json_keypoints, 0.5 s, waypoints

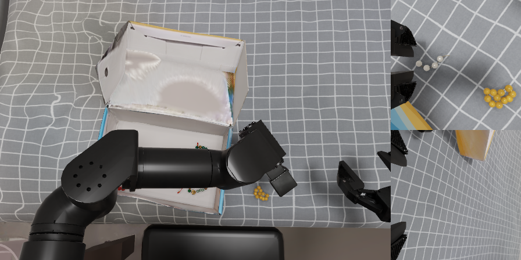R 372 -345 188, 79 19 -59, 25 -97 2, 82. L 414 -104 41, 14 -1 -99, -57 82 -9, 22. Camera 292 9 856, 20 5 -98, 1 -100 -5
{"right": {"points": [277.8, -367.5, 258.7, 359.6, -295.0, 187.6, 385.0, -394.2, 189.3]}, "left": {"points": [397.0, -103.0, 160.1, 401.8, -87.1, 39.4, 425.6, -121.6, 43.1]}}

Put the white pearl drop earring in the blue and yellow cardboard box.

{"left": {"points": [400.8, -103.6, 132.3, 404.7, -87.6, 11.5, 429.2, -122.9, 15.3]}}
